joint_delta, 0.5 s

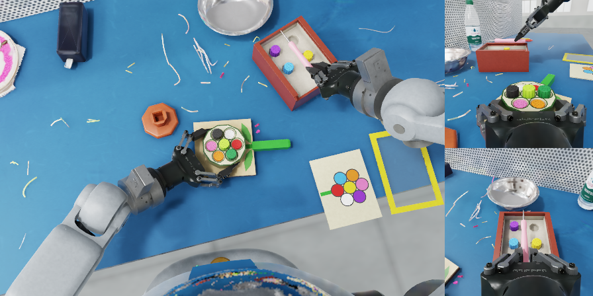R joints 26 21 -105 114 87 -5 19, 483 -238 94, 64 31 -71, 44 -90 0, 11. L joints 78 -58 1 -98 -12 1 28, 359 -45 21, 41 -85 -33, -90 -44 0, 90. Camera 80 2 1021, 27 -4 -96, -13 -99 0

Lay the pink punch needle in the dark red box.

R471524498471497529498489 L499500501502500497501459
